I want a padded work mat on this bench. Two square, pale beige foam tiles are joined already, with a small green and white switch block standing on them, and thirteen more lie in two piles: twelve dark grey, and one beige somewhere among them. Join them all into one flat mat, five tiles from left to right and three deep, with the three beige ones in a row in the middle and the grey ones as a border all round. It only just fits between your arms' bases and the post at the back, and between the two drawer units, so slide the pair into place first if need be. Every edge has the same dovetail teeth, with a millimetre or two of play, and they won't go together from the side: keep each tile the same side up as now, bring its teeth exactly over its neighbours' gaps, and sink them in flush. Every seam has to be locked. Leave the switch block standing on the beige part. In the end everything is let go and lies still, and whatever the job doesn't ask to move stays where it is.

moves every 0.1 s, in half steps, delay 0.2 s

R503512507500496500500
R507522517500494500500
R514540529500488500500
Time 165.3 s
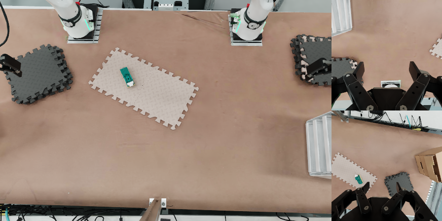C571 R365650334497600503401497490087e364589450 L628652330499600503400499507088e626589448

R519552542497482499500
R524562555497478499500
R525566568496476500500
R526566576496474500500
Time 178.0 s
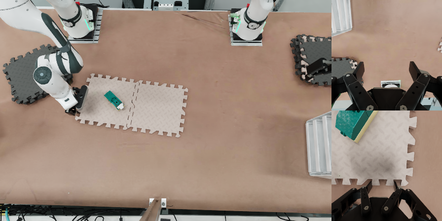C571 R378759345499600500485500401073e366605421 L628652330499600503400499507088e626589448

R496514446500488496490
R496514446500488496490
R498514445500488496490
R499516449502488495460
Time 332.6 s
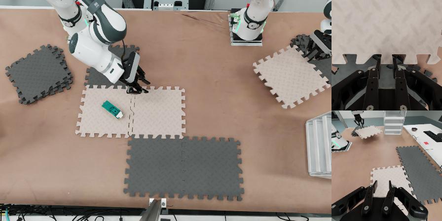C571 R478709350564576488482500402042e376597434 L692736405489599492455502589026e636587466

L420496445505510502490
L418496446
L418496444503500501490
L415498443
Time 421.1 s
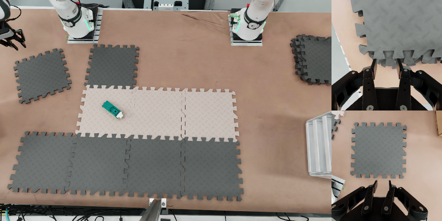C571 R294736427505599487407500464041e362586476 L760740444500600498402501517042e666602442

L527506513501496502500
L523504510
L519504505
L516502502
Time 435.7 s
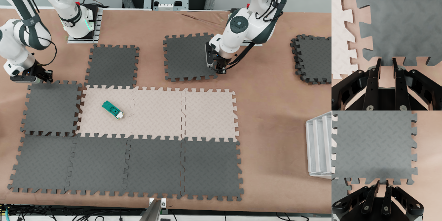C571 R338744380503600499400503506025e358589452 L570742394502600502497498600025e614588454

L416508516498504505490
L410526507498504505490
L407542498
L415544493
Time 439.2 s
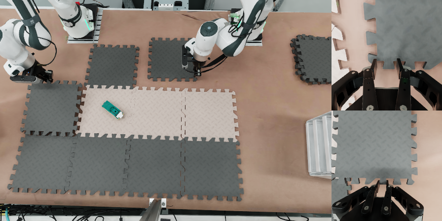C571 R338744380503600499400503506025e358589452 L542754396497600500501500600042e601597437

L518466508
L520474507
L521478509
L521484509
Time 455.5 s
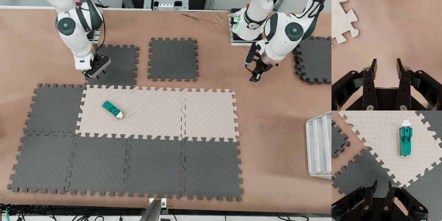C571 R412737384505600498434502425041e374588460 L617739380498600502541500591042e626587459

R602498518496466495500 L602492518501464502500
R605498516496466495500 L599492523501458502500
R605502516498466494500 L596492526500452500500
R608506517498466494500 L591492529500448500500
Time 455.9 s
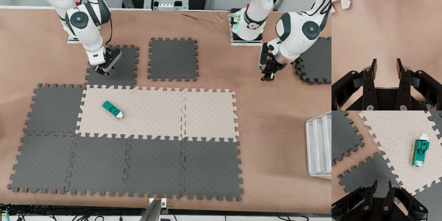C571 R425736389506600497446501416041e376588461 L632739381496600501526500597042e629587460

R607510516500464494500 L585492529500446500500
R608512517500464494500 L581492530500446500500
R610512517500464494500 L579492531500444500500
R612512518500464494500 L580492533498444501500
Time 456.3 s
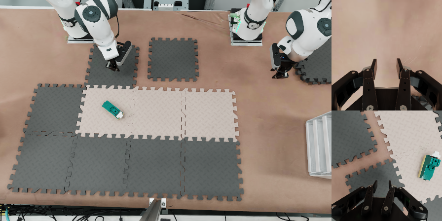C571 R438735394508600497461500408041e378588461 L645739385496600501501499600042e631587462

R613512520500466494500 L580492533498444501500
R615512519502466493500 L581494537498444501500
R616512521502468493500 L581494537498444501500
R611512520502468493500 L583494540498444501500
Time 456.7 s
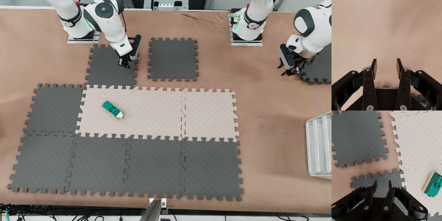C571 R451735399510599497478499402041e379590457 L657739389495600500473499596042e632587464

R609512521502470495500 L583494542497444499500
R582514513503478497500 L585496546497444499500
R557514503503488497500 L584496550497444499500
R535514495 L584496555498444501500
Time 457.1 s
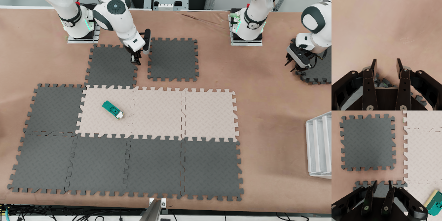C571 R464734403512599499494499400041e382591451 L668739394495600498448499585042e633587465

R522514489 L585498557500446500500
R517512489 L584498559500448500500
R517510489 L584498559499450498500
R517510489 L583500562499454498500
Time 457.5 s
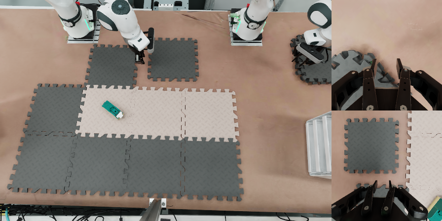C571 R468735405513599500497500400041e383592449 L680739402495600497427499568042e634587467

R512510491 L584502566499456498500
R508508493 L581502569499460498500
R503504497 L581504573502462499500
L580506576502466499500
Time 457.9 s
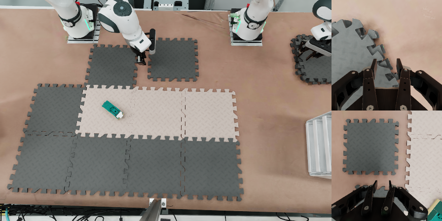C571 R469736403513599500498501400041e383593446 L690739411496600494414500550042e635587469

R501496502 L578508579502468499500
R498494501 L577510581504472499500
R499494503 L577512586504474499500
R497494503 L578514589504478499500
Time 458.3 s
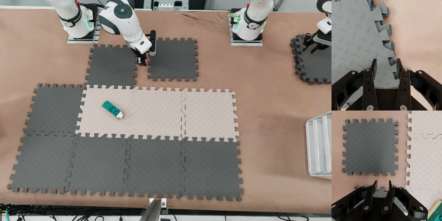C571 R470737403514599501497502400041e384594444 L699739422497600492406500535042e636587471

R497496503 L579514591504480499500
R497496503 L577514592504480500500
R494496502 L577514590504478500500
R494496502 L561514566504484500500
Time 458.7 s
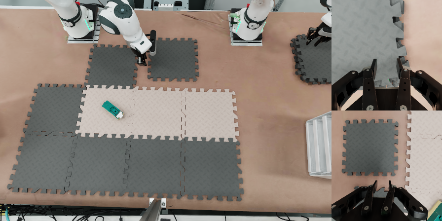C571 R470737403514599501497501400041e384594444 L707740433498600491403500524042e638588472

R494496500 L557514561504486500500
R494496500 L553512557504486500500
R493498503 L553512557504488500500
R494500502 L546510551504490500500
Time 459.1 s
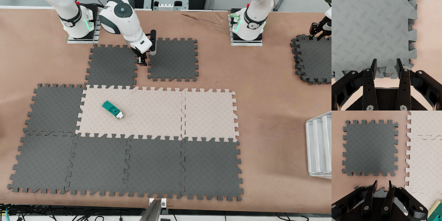C571 R470736403514599500498501400041e384594444 L713741442499600491401500515042e640588471

R495502504 L542510546504492500500
L538508541504492500500
L536508537504492500500
L534508536503492501500
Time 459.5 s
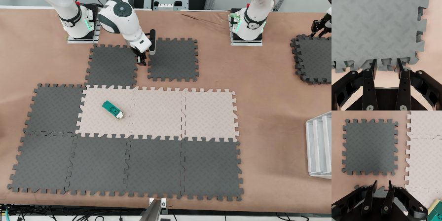C571 R469736403513599500498500400041e383594445 L717741448499600492401500511042e642588469

L533508534503494501500
L530508533503494501500
L530506533503494501500
L527506530
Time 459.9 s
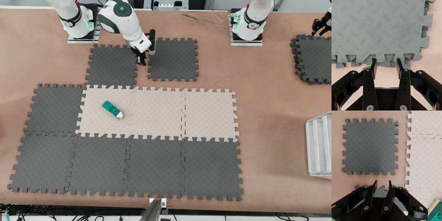C571 R469736403513599500498500400041e383594445 L720742450500600492400500508042e644589468

L525506525
L521506520
L519506516
L519504516
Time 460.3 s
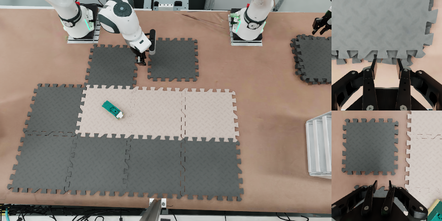C571 R469736403513599500498500400041e383594445 L721742452500600492400501506042e644589467

L519504516
L516504513
L508504510
L503504503
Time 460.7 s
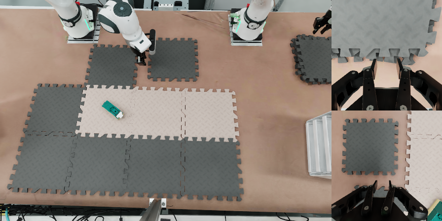C571 R469736403513599500498500400041e383594445 L723742454500600492400501505042e645589466

hold
L496500495
L496498495
L497496497
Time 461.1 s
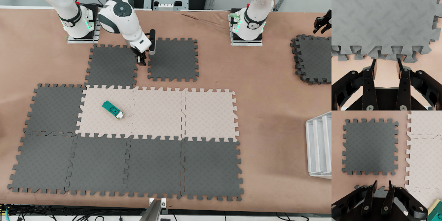C571 R469736403513599500498500400041e383594445 L724743455499600493400500505042e647590463

L497496499
L497496499
L497496497
L497496497
L497496497
R506518500 L497496497
R509538501 L497496497
R513562499 L497496497
R514582497 L497496497
R511572496 L497496497
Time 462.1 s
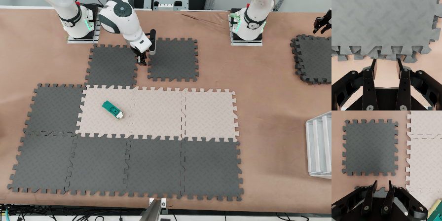C571 R470737404514599500496500400041e384594444 L724743455499600493400499505042e647590463

R514572492 L497498497
R515562488 L496500500
R516556485
R514542486
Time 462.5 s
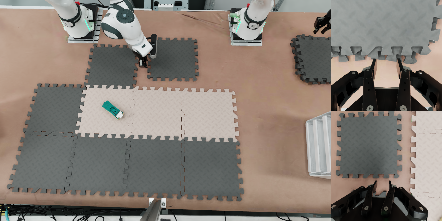C571 R471747405514599501496502400041e388598438 L724743454499600493400500505042e647589464

R510538487
R507534486
R503530486496496501500
R501530487496496501500
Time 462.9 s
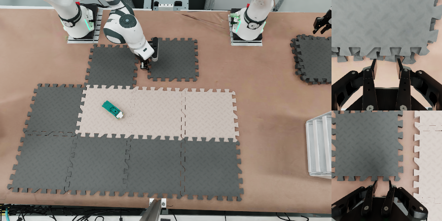C571 R472752405514599502496502400041e391602434 L723743454499600492400499505042e646589464

R501530487496496501500
R501528487497496503500
R502526488497496503500
R504524488496496501500
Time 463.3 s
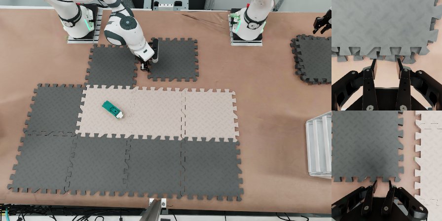C571 R472754405514599501496502400041e392603432 L723743454499600492400499505042e646589464

R502522488496496501500
R502522488496496501500
R500522489496494501500
R501520487496494501500
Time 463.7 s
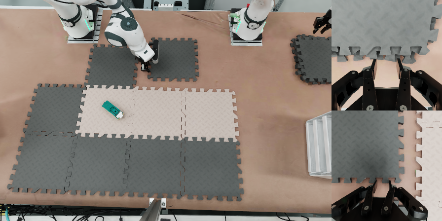C571 R473756405514599501495502400041e393604432 L723743455499600492400499505042e646589464

R501520487496496501500
R501518487
R500516489
R500516489497496503500
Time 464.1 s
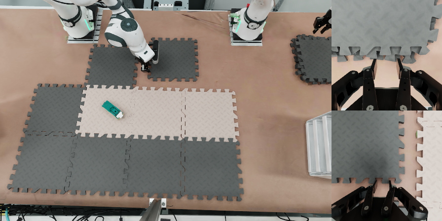C571 R473757405514599501496502400041e394605431 L723743455499600493400499505042e646589464

R500514489497494503500
R501514491
R500510494
R499506496
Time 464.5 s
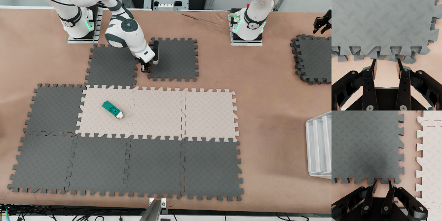C571 R473758404514599500497501400041e394605431 L723743455499600493400500505042e646589464

hold
hold
R498496501500500500460
R498496501500500500460
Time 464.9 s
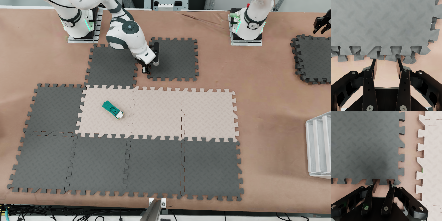C571 R473759403514599500498501400041e395607429 L723743455499600493400500505042e646589464

R496496501500500500461
R493492505501500502473
R493492505501500502474
R493492505501500502474
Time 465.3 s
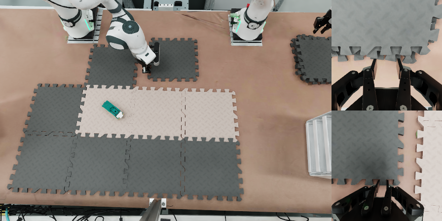C571 R473759403514599500498500400026e395607429 L723743455499600493400500505042e646589464

R493492505
R493492505
R493492505
R493494505
R495494504
R494494502
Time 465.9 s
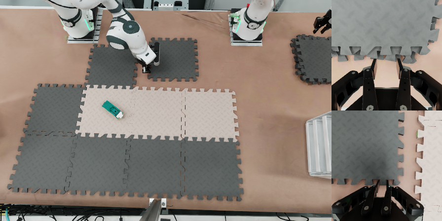C571 R473759403513599500498500400026e395607429 L723743455499600493400500505042e646589464

R496494501
R496494501
R496496501
R497498503
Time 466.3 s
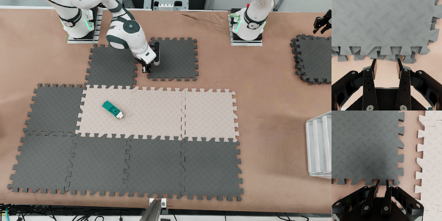C571 R473758403512599500498500400026e395606430 L723743455499600493400500505042e646589464

hold
hold
hold
hold
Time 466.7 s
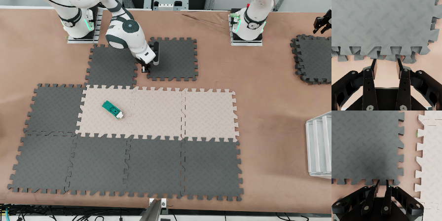C571 R472758403512599500498500400026e394606430 L723743455499600493400500505042e646589464

hold
hold
hold
hold
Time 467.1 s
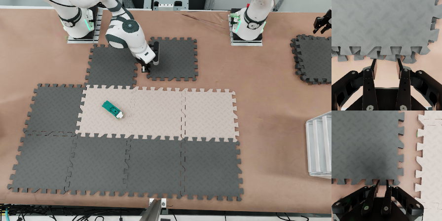C571 R472758403512599500497501400026e394606430 L723743455499600493400500505042e646589464

hold
hold
hold
hold
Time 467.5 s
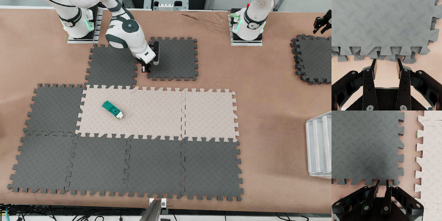C571 R472758403513599500498501400026e394606430 L723743455499600493400500505042e646589464

R500480500
R500458500
R499434498
R493418498
R481410495497502503490
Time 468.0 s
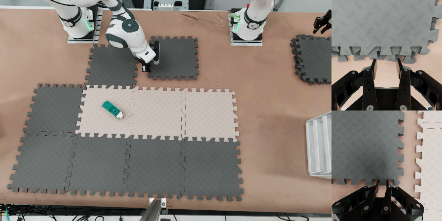C571 R474756403514599501498501400026e393605431 L723743455499600493400500505042e646589464

R474408493497504503490
R446428489497516503490
R422448482498524505490
R401470477498532505490
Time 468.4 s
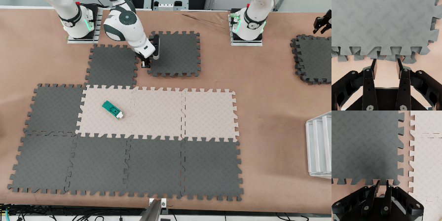C571 R474744403515599501496501400026e388599438 L723743455499600493400500505042e646589464

R394482475500534504490
R395484475499536503490
R402484474496536501490
R405482473496534501490
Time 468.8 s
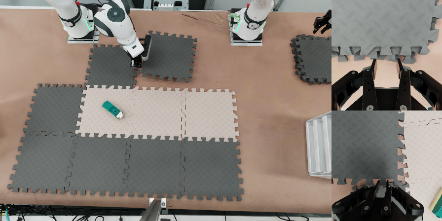C571 R461740400514599499481502402026e382593446 L723743455499600493400500505042e646589464

R405482473496534501490
R407482472496534501490
R407482470496534501490
R408482468496532501490
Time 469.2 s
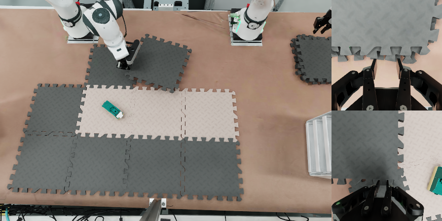C571 R446739397513599498463503407026e379590453 L723743455499600493400500505042e646589464

R407482466496532501490
R406482464496532501490
R409484465496532501490
R409484465496532501490
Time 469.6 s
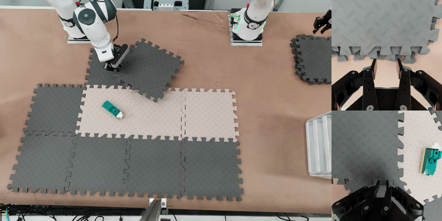C571 R432738393512599495447502415026e377589460 L723743455499600493400500505042e646589464

R409486465496530501490
R409486465496530501490
R411486464498528501490
R411486464498528501490
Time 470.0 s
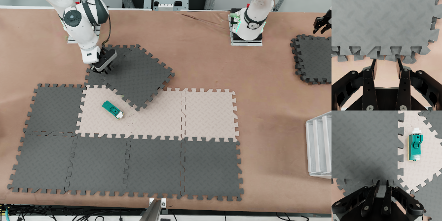C571 R418738389510599493434501425026e375588463 L723743455499600493400500505042e646589464

R411486464498528501490
R411488464498528501490
R411490464498526501490
R411490466498524501490
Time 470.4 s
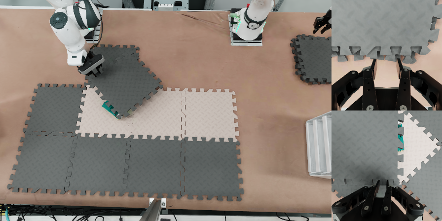C571 R404737385508599491423501436026e373587465 L723743455499600493400500505042e646589464

R410490469498520501490
R409490471498516501490
R408490474498512501490
R406490479
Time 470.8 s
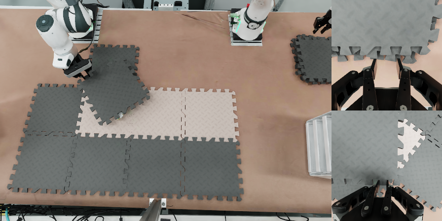C571 R390737381507599490416501446026e371587465 L723743455499600493400500505042e646589464

R405490482500500500490
R405490488500494500490
R405490493500488500490
R408490502500482500490
